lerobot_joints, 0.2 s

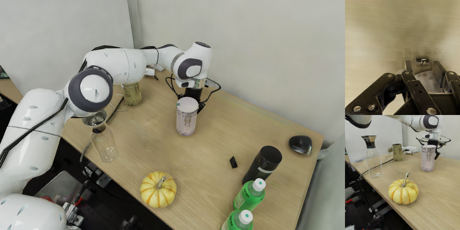R joints 24 63 -49 -64 40 97 155, 695 -60 25, -24 0 -97, 3 -100 -1, 36. Camera 102 -364 779, 55 37 -75, 56 -83 0
{"j1.pos": 23.7, "j2.pos": 63.5, "j3.pos": -49.0, "j4.pos": -64.2, "j5.pos": 40.4, "j6.pos": 97.5, "j7.pos": 155.2, "grip.pos": 41}

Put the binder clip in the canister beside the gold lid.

{"j1.pos": 23.6, "j2.pos": 63.9, "j3.pos": -49.1, "j4.pos": -63.8, "j5.pos": 40.3, "j6.pos": 97.5, "j7.pos": 155.4, "grip.pos": 40}
